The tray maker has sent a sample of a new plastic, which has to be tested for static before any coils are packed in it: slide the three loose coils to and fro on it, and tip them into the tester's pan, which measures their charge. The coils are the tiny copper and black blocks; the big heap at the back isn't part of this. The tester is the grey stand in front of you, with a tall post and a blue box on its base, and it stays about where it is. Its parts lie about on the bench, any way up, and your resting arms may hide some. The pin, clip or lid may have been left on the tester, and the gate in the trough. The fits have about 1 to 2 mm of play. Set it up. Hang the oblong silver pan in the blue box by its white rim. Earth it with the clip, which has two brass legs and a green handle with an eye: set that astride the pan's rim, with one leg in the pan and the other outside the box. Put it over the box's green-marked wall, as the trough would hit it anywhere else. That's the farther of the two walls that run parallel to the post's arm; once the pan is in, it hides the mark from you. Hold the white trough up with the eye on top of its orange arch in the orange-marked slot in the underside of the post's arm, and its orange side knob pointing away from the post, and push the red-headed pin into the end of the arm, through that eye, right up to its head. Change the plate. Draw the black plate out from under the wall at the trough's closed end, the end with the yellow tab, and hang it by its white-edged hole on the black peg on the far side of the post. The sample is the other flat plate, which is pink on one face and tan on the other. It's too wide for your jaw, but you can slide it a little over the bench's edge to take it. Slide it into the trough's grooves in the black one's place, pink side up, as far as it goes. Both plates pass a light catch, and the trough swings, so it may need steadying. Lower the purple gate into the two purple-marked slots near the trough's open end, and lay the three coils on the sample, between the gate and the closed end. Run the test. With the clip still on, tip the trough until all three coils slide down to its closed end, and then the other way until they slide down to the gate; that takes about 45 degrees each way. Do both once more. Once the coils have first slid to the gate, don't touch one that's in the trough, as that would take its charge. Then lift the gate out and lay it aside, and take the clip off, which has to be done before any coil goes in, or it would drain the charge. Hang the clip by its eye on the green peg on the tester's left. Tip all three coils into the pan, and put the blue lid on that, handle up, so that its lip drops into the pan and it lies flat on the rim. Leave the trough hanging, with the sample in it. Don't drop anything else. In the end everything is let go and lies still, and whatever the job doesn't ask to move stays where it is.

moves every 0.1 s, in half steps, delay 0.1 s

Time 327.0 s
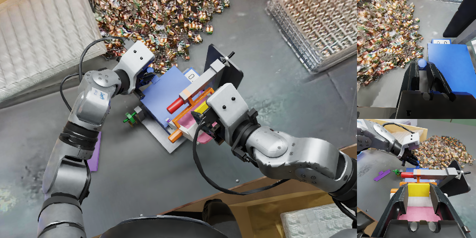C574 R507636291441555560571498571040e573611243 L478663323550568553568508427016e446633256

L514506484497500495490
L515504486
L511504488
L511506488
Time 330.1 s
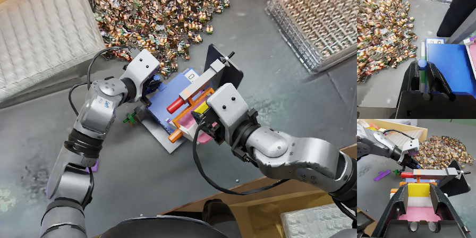C574 R507636291441555560571498571040e573611243 L482665320553567552568504427016e447636253

L500504500
hold
hold
L500502500500502500517
R498500501 L500504500500502500517
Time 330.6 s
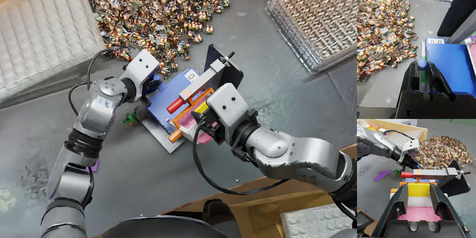C574 R507636291441555560571498571040e573611243 L482666320552567552568504427017e446636253

L494490494500500500514
L484478489
L476466485
R498500501 L476462485
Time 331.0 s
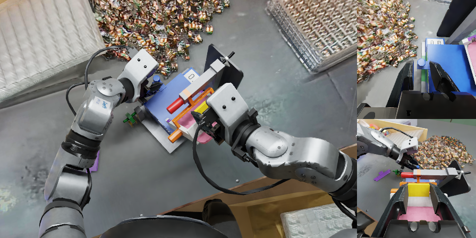C574 R507637291441555560571498571040e573611243 L480663319552567553568505427031e445636253

R502506499513500513490 L471466485
R505512497527500528490 L464470485
R507514493542500535490 L458472487
R507516493547500532490 L459472488
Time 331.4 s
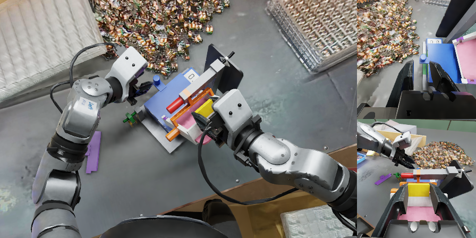C574 R507638291436542565572501570040e574616237 L475657317552567553568505427031e441634252

R505518492547498532490 L457472489
R504520495547498532490 L456472488
R502522496547498532490 L456472488
R501522494545500533490 L457472489
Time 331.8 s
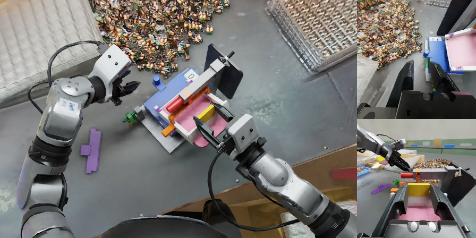C574 R508642291431510571572499570040e571629225 L468653315552567553568505427031e436632250

R500524493544498531490 L471482492
R499524491543498534490 L483492496
R497522492536498529490e415558505 L494498499
R497518492530498524490e420544516 L491500501
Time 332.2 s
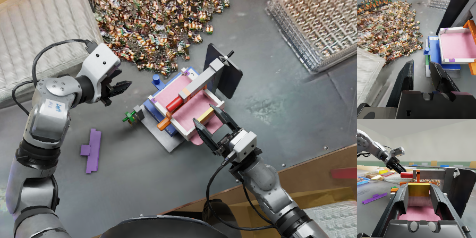C574 R508646291432477570572497569040e559642222 L465650314553567552568504426031e433630249

R497512492521498515490 L491500501
R497510492515498512490 L491500501
R496504493507498507490 L491500501
R496502493503498505490 L491500501
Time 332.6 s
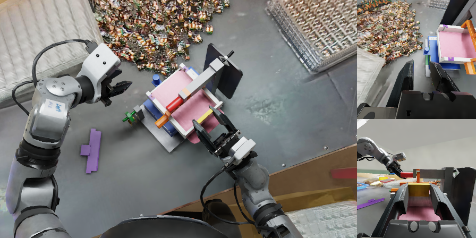C574 R508648292435462566573495568040e549647224 L465650314553567552567504426031e433630249

R496500493 L491500501
R494500494 L491500501
R494500494 L491500501
R493500493 L493500500
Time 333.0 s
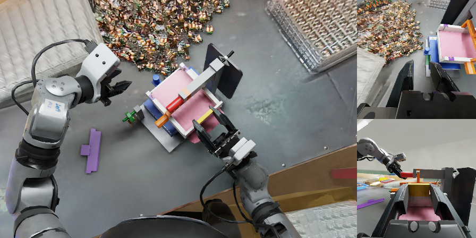C574 R508649292435461565573494569040e548647225 L464650314553567553568504427031e433630249

R494498494 L496502500
R493498493
R493498493
R493500493
R494500494
R496500493
R496500493
R494498494
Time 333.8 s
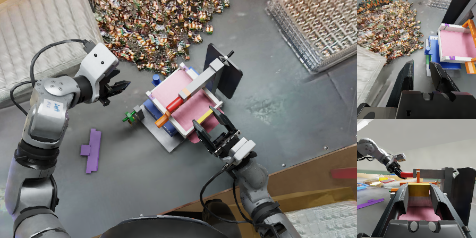C574 R508649292435461565573494569040e548647225 L464650314552567553568504427031e433630249

R494498494
R493500493
R494500494
R493498493
R493500493
R494498494
R494500494
R493500493
R493500493
R494498494
R494498494
R493500493498498504519
R494500494499498503519
R505506482499498503517
R510516467
R519520459
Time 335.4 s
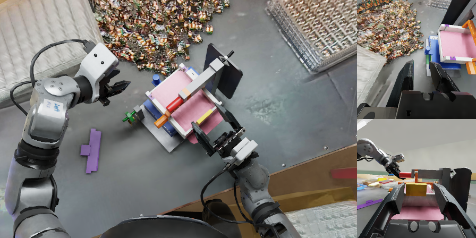C574 R509649291436460566574494567058e548647225 L464650314552567553568504427031e433630249

R521522458
R524524456
R526526452
R516520466
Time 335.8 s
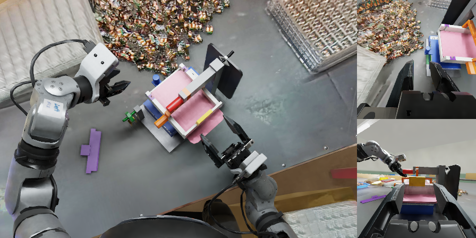C574 R514652285436460566573494568058e549647222 L464650314552567553568504427031e433630249

R503512479
R494506487
R491504489497496502500
R491504489497496502500
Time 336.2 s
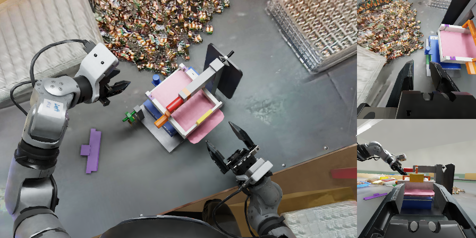C574 R517653283437459566574494567058e549647220 L464650314552567553568504427031e433630249

R491504489497494502500
R491506489497494502500
R491506489497494502500
R489506490497496502500
R489504490
R489504490
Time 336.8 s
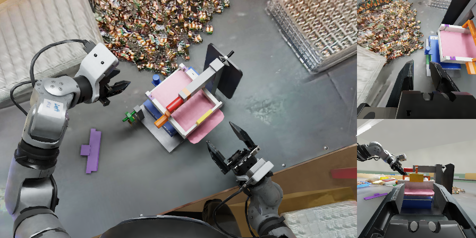C574 R517653283437459566574494567058e549647220 L464650314552567553568504427031e433630249

R489504490497494502500
R486504490497494502500
R486504490497494502500
R486504490497494502500
R486504490497494502500
R488504489497494502500
R486504490497494502500
R486504490497494502500
R486504490496494500500
R488504489497494502500
R485504488498494501500
R488506489497494502500
R489506490497496502500
